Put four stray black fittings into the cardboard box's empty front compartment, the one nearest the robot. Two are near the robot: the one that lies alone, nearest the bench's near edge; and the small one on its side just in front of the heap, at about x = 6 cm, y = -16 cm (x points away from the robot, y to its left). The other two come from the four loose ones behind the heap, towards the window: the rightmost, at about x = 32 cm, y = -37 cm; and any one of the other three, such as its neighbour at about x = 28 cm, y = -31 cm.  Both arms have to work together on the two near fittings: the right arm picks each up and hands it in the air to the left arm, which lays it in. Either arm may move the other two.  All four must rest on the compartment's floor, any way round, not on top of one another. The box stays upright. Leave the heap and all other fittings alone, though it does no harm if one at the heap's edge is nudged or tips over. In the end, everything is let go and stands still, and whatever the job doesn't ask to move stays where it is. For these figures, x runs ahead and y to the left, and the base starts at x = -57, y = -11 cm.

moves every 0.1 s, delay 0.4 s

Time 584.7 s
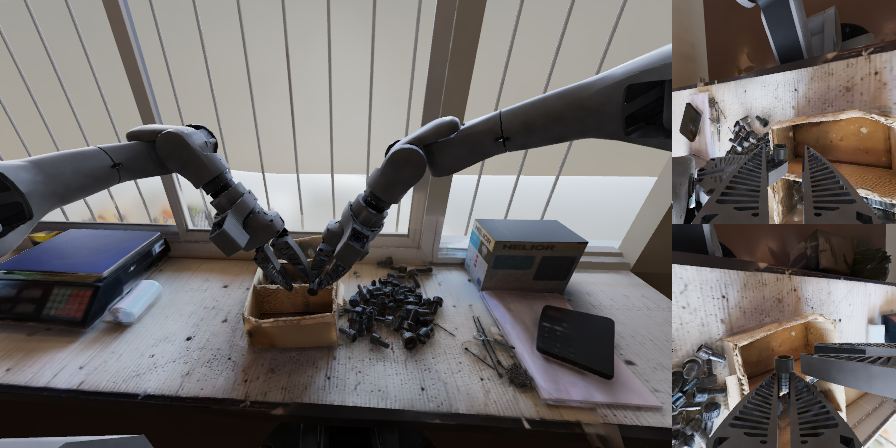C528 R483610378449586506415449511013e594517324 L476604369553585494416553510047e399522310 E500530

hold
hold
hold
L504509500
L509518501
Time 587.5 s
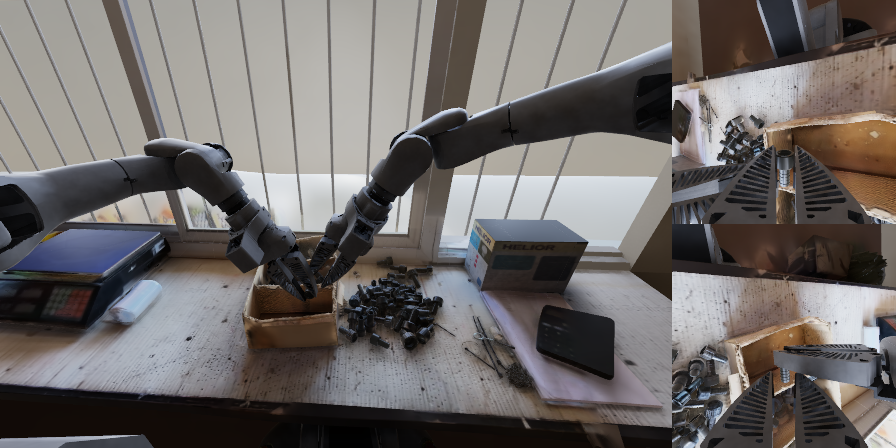C528 R487606377450586506416450519028e597515322 L481614369549587496413549508022e400525311 E500530

R531508489490533495500 L502533502
R530511487490533494500 L500526500
R529517486491533494500 L499520499
R530525483491533494500 L499517499
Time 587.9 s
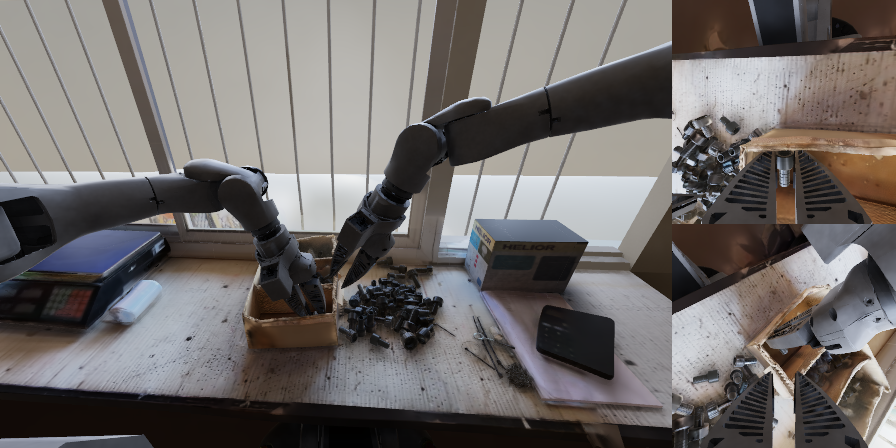C528 R501606376461591514432461562028e603510317 L485631367535594500406535500022e402527313 E500530

R526527484490533494500e484524515 L499510500500500501514
R521524487489532494500e477528518 L498505500500500501513
R521527487488532494500 L498487501500500501512
R520528487489533494500 L497473501
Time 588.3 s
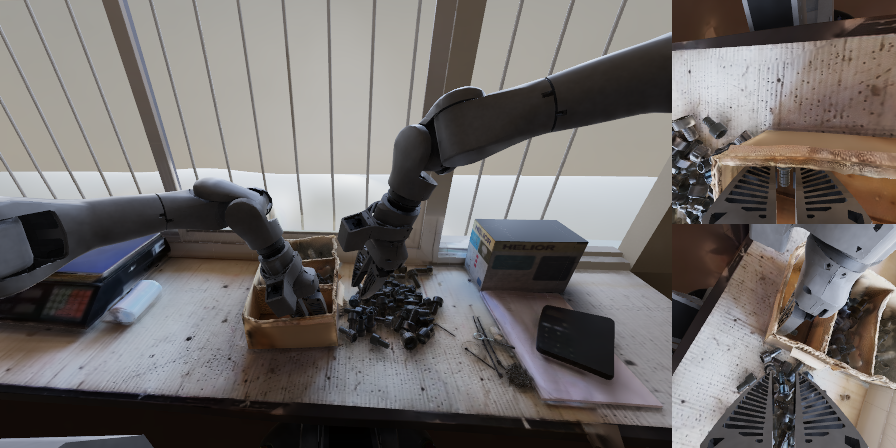C528 R512612371475595516468476592028e601511319 L485640367535594501406535500022e404531314 E500530

R519529486489531494500 L494452503500503496500
R519530485489530494500e481507508 L490439504500505491500
R514520494493523495500e487493505 L479438507501506490507
R508509502497516497500 L474440509501507489507
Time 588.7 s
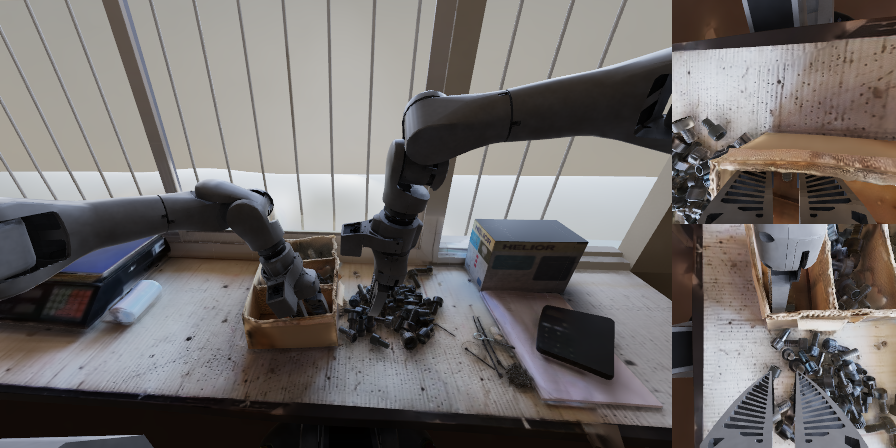C528 R520620366488599511513490599028e593520325 L486638366534594500406534499033e404530314 E500530

R502500506500507499500 L475455508500506491510
R501498504 L478469507500504494508
R501498501e498485500 L488485504500502497505
Re498485500 L496495502
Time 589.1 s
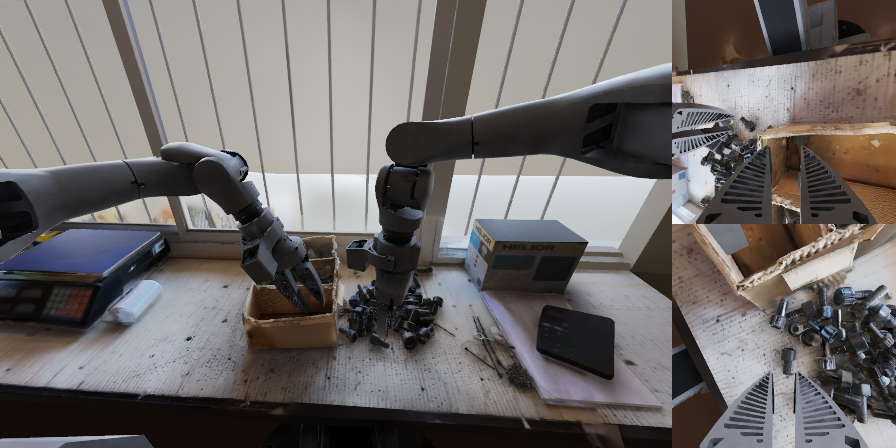C528 R526630360497600500547501588028e587525327 L482616367546589497411546506038e400522311 E500530

R497495504 L499500499
R499497501
R503501499
hold
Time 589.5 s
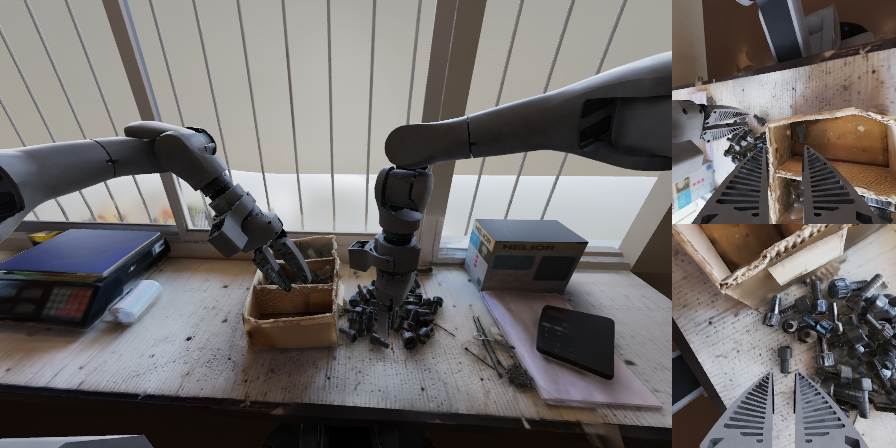C528 R527631360498600500550501586028e586522328 L475605369553585494416553509046e400518310 E500530

hold
hold
hold
hold
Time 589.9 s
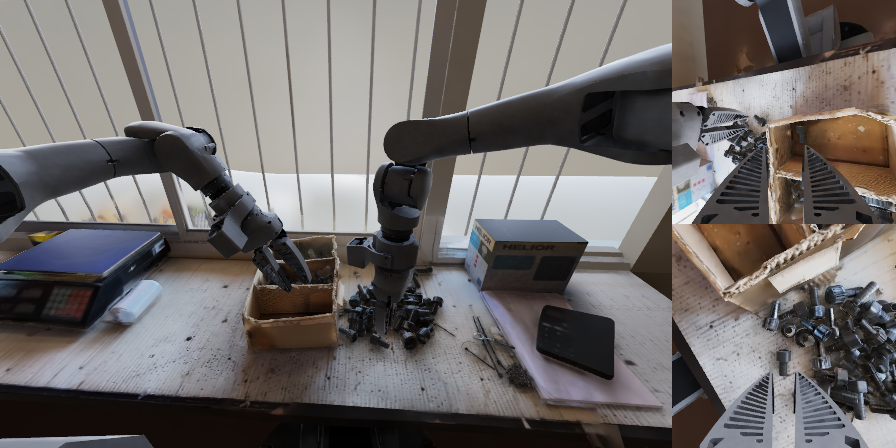C528 R526630361498600501550501587028e586521328 L475605369553585494416553510046e400518311 E500530

hold
hold
R500510500500501500500
R500519499500502500500
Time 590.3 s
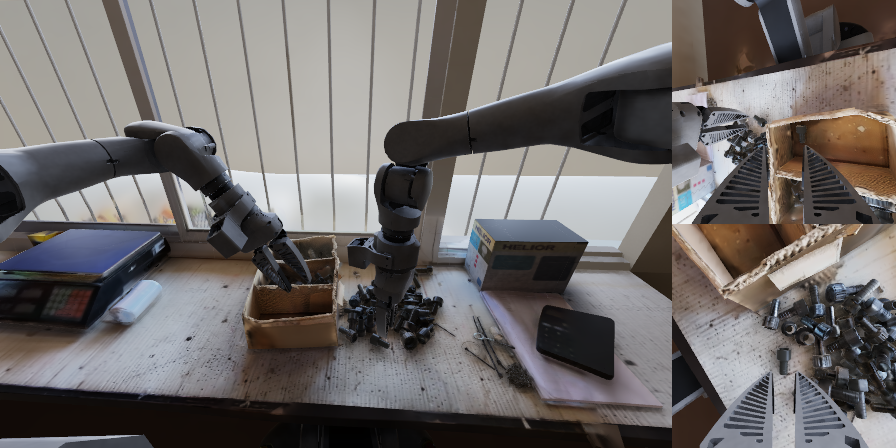C528 R527630361498600500550501586028e586521328 L475605369553585494416553510046e400518311 E500530

R501527499500503500500
R501530498499503500500e496503501
R501522497e495497502
R496508503
R498505503
R500507501
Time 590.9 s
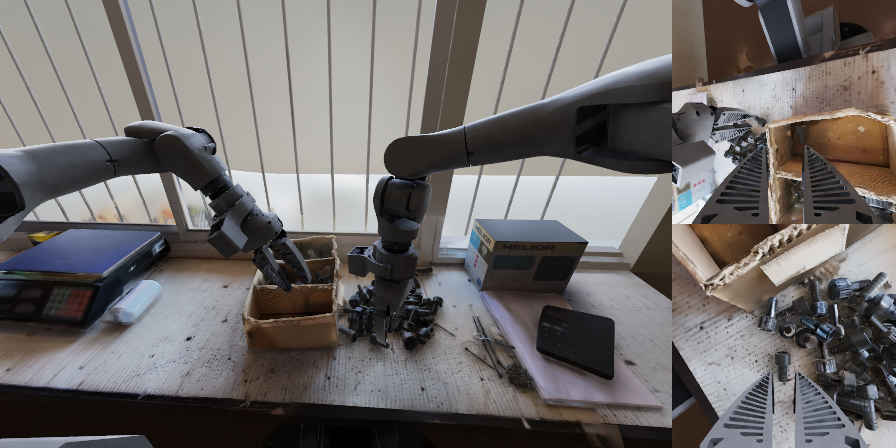C528 R527638360498600500553501585028e586523328 L475605369553585494416553510046e400518311 E500530

R500506499e498497500
R500504498e498495500
R498499501
hold
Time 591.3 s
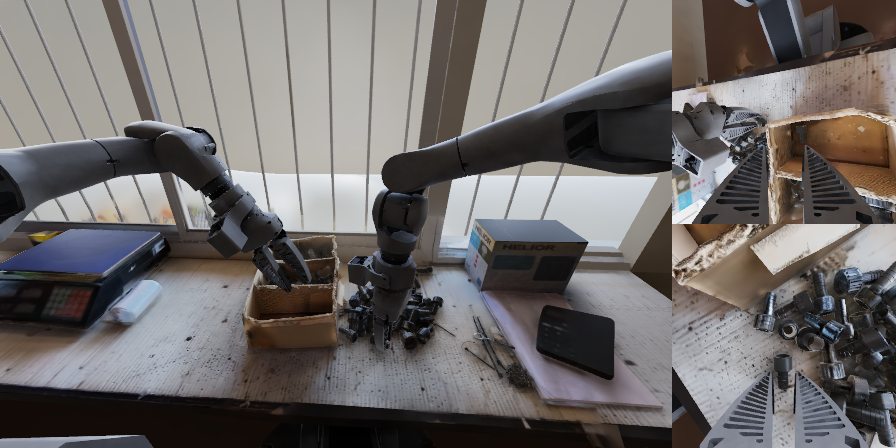C528 R527642361498600501553501585028e585523328 L475605369553585494416553510046e400518311 E500530

hold
hold
hold
hold
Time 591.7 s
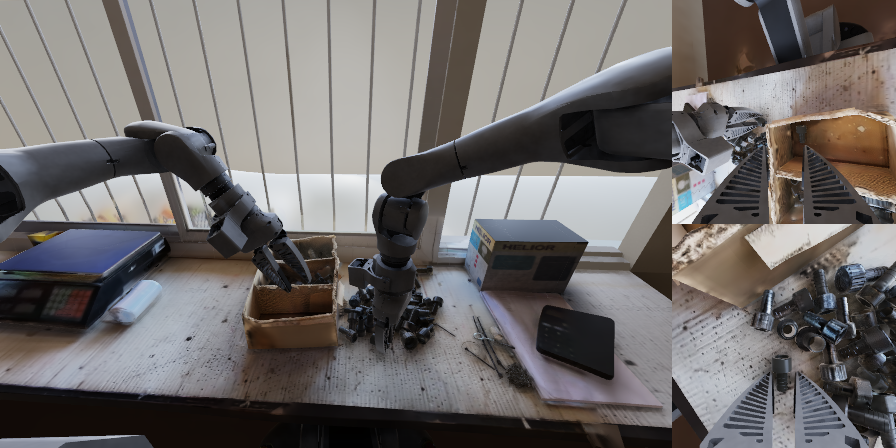C528 R527644361498600501553501585028e584522328 L475605369553585494416553510046e400518311 E500530

hold
R500500500500500500472
R500500500500500500472
R500500500500500500487
R501499500500500500488
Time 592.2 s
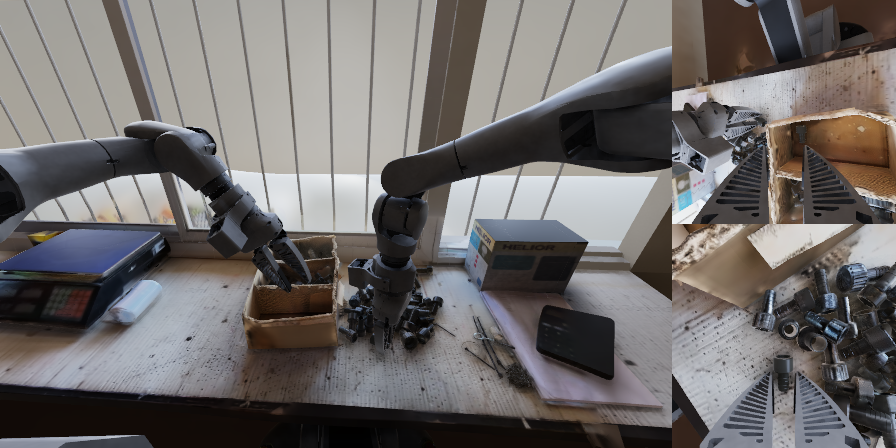C528 R527644360498600500553501585028e584522328 L475605369553585494416553510046e400518311 E500530

R501499500500500500488
R500486501
R500473500
R496462503504491501490
R492458506507481502490
R488462507509473503490e513471491
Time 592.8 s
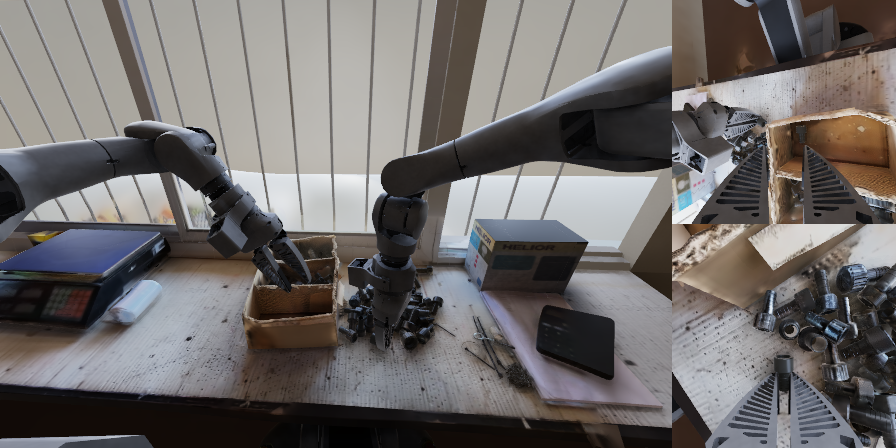C528 R527643360498600500553501585013e584521328 L475605369553585494416553510046e400518311 E500530

R485467507510469504490e516472488
R481469508510466505490
R480472508510466505490
R478476509511467505490
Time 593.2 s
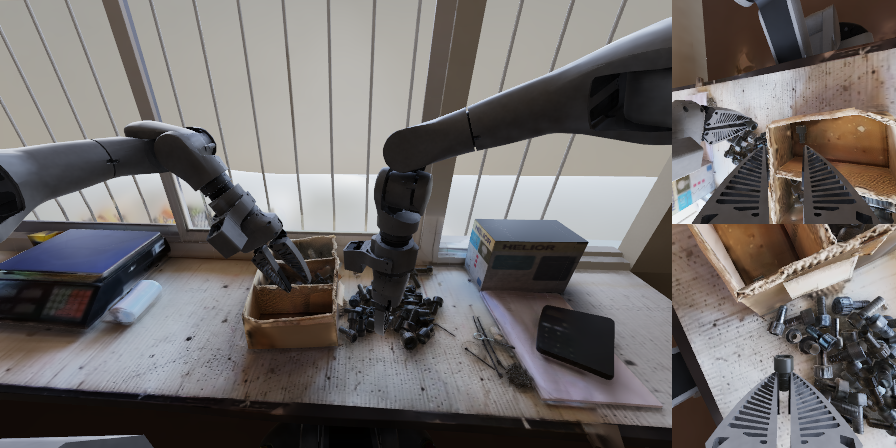C528 R524629362495600505537497593013e587514326 L475605369553585494416553510046e400518311 E500530

R475478511511467506490
R472483513510466506490
R470488514510466505490
R468492514511466505490e509514498
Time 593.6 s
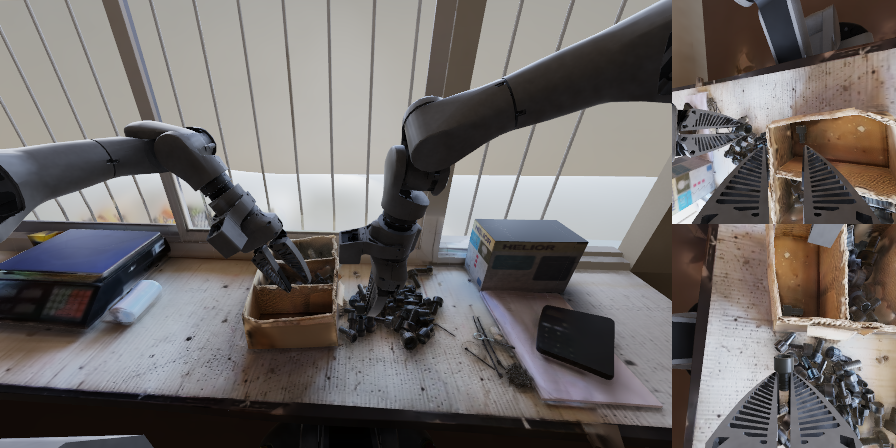C528 R516619366484598515490484598013e594505322 L475605369553585494416553510046e400518311 E500530

R468494514510466505490e506520502
R468500510509466505490
R467501508509466505490
R466501505509467505490
